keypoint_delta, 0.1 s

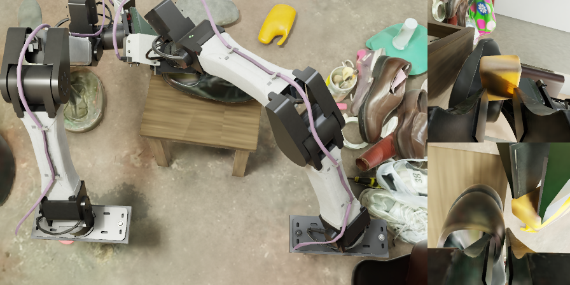R -73 927 492, -34 88 34, 2 -36 93, 13. L -111 919 530, 97 15 19, 11 -97 21, 30. Camera 1292, 0 95 30, 100 0 0

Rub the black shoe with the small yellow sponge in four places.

R502500500502496514502505490 L512506517500532487497507489
